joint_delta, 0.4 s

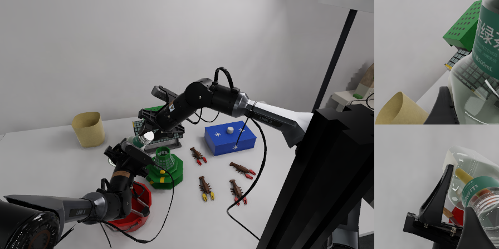R joints 47 108 -111 11 52 47, 338 122 263, 34 60 -73, 7 -79 -61, 40. L joints -27 84 -24 -20 -52 54, 368 179 193, 98 -18 -10, -20 -70 -69, 60. Camera -143 116 650, 78 -18 -60, -22 -98 0

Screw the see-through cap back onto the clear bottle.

R504502500491502539460 L500500502505495493460
